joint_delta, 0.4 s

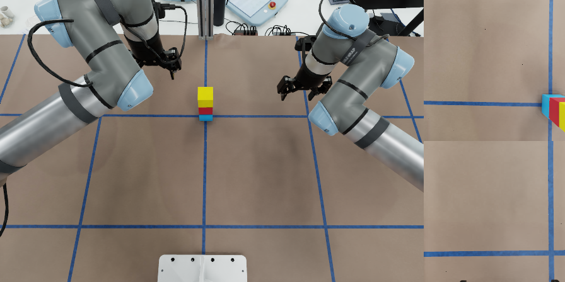R joints 53 -58 87 -88 123 48, 601 -310 130, 0 0 -100, -1 -100 0, 88. L joints -50 -144 -83 -78 -122 -52, 610 130 231, 0 0 -100, 2 -100 0, 88. Camera 195 -24 800, 35 -1 -94, 0 -100 1

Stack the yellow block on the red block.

done
